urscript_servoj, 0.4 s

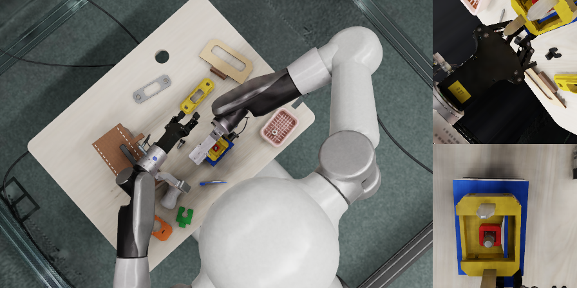R joints 56 45 -100 -109 16 55 34, 259 -117 57, -1 12 -99, 100 9 0, 9. L joints -16 31 45 -96 111 -36 15, 353 -65 199, 19 -92 -35, 57 39 -72, 60. Camera 182 -22 1421, 5 -4 -100, -67 -74 0
servoj([0.9793, 0.7877, -1.7370, -1.9100, 0.2826, 0.9600, 0.5859]) # right
rq_move(220) # right
servoj([-0.2826, 0.5337, 0.7775, -1.6772, 1.9319, -0.6205, 0.2604]) # left
rq_move(34) # left

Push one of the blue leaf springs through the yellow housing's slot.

servoj([0.9792, 0.7855, -1.7365, -1.9088, 0.2832, 0.9607, 0.5856]) # right
rq_move(165) # right
rq_move(30) # left
